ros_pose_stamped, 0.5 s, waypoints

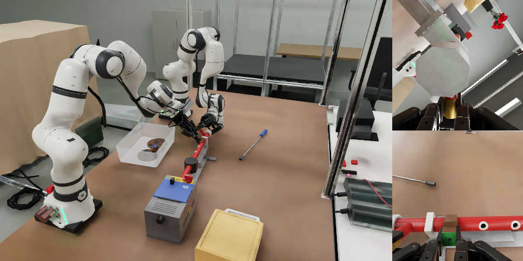R 310 48 152, 70 4 -72, 7 -100 0, 22. L 291 120 173, -5 -99 13, 76 5 64, 21. Camera 767 -1175 890, -31 83 -47, 94 35 0
right_pose: {position: {x: 0.3102, y: 0.0483, z: 0.1522}, orientation: {x: -0.926, y: -0.032, z: -0.376, w: 0.011}}
right_gripper: {position: 0.0223}
left_pose: {position: {x: 0.2913, y: 0.1203, z: 0.1733}, orientation: {x: 0.605, y: 0.260, z: -0.333, w: 0.675}}
left_gripper: {position: 0.0213}

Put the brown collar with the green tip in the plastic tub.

right_pose: {position: {x: 0.2844, y: 0.0462, z: 0.1786}, orientation: {x: -0.925, y: -0.031, z: -0.378, w: 0.008}}
right_gripper: {position: 0.0000}
left_pose: {position: {x: 0.2914, y: 0.1203, z: 0.1735}, orientation: {x: 0.605, y: 0.260, z: -0.333, w: 0.675}}
left_gripper: {position: 0.0003}
